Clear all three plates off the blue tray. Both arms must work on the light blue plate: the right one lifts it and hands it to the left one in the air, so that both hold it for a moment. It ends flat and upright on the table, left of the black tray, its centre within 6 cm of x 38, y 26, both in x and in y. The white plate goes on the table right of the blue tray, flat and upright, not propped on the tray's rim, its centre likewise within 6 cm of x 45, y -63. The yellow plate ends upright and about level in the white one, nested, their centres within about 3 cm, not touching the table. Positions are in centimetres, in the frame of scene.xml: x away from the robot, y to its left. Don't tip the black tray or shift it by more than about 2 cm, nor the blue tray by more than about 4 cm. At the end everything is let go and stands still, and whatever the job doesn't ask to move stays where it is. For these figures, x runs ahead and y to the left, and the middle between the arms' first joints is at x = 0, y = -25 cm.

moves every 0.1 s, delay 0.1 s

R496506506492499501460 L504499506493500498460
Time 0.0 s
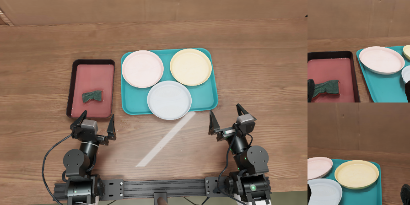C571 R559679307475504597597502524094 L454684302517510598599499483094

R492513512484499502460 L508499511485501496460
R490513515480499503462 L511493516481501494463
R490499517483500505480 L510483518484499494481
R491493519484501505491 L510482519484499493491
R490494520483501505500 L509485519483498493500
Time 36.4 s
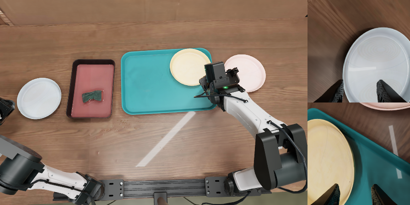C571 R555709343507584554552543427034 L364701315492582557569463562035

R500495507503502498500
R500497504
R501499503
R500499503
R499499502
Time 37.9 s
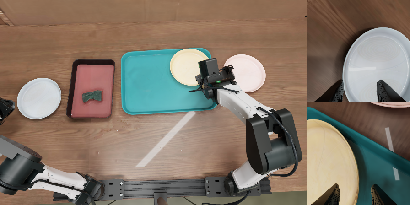C571 R554715348511585552552539424034 L364701315492582557569463562035

R496514502496500501500
R496509501
R496507501
R496508501498499501500
R496509501
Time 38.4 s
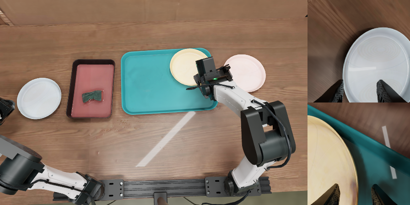C571 R553719349511587549552537423034 L364701315492582557569463562035

R496510501497499501500
R496509501497499501500
R497506500
R497505498
R497503497
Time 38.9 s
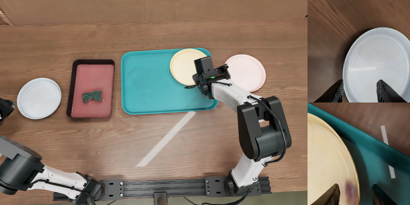C571 R553722351512587547552535422034 L364701315492582557569463562035

R497503497
R498503497
R498503497
R498503497
R499502497
R499502498
R500501498
hold
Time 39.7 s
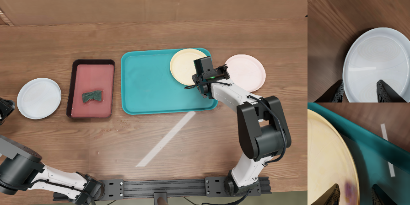C571 R552722350510588547552535422034 L364701315492582557569463562035

hold
R500500500500501500466
R501500500500501500466
R501500500500501500488
hold
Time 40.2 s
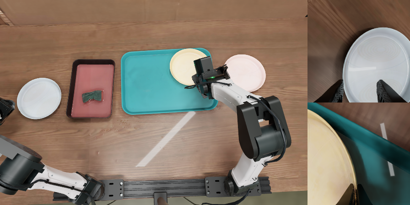C571 R552722350510588546552535422004 L363701315492582557569463562035

hold
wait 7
R500488500
R500476500
R504460501501499500497
R508446503503498501497
